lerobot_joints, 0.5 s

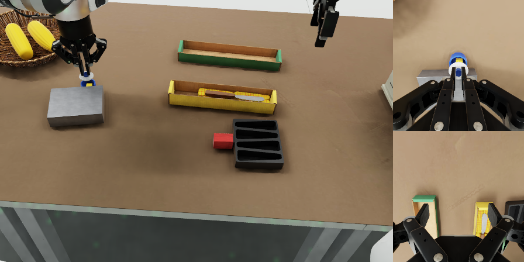R joints 24 6 -19 -111 3 114 99, 570 -312 175, -1 -1 -100, -100 6 1, 87. L joints -25 5 9 -126 -2 130 -20, 524 263 69, 0 -1 -100, 14 -99 1, 12. Camera -246 -17 721, 66 -1 -75, 3 -100 4
{"right_j1.pos": 24.3, "right_j2.pos": 5.7, "right_j3.pos": -19.1, "right_j4.pos": -110.8, "right_j5.pos": 3.3, "right_j6.pos": 114.1, "right_j7.pos": 98.8, "right_grip.pos": 100, "left_j1.pos": -25.0, "left_j2.pos": 5.4, "left_j3.pos": 8.7, "left_j4.pos": -126.4, "left_j5.pos": -1.7, "left_j6.pos": 129.8, "left_j7.pos": -19.8, "left_grip.pos": 14}

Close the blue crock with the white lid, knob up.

{"right_j1.pos": 24.3, "right_j2.pos": 5.7, "right_j3.pos": -19.1, "right_j4.pos": -110.8, "right_j5.pos": 3.3, "right_j6.pos": 114.1, "right_j7.pos": 98.8, "right_grip.pos": 100, "left_j1.pos": -25.3, "left_j2.pos": 6.3, "left_j3.pos": 8.6, "left_j4.pos": -126.0, "left_j5.pos": -1.1, "left_j6.pos": 130.1, "left_j7.pos": -22.8, "left_grip.pos": 0}
